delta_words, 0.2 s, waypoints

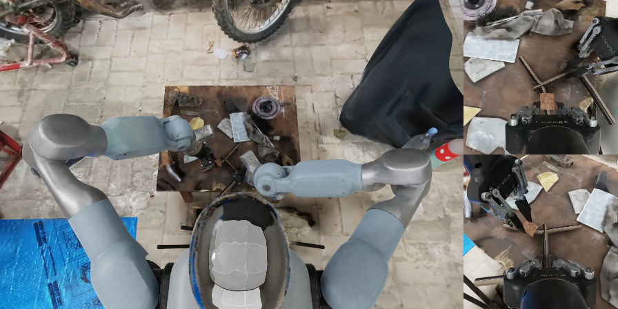R -12 1163 474, -36 83 43, 77 0 64, 12. L -84 1149 498, 33 94 8, 26 -1 -97, 27. Camera 1180, -2 91 42, 100 2 0

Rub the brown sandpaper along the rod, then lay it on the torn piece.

R right 0 close 12 L right 7 down 7 away 7 tipaway 0 close 10
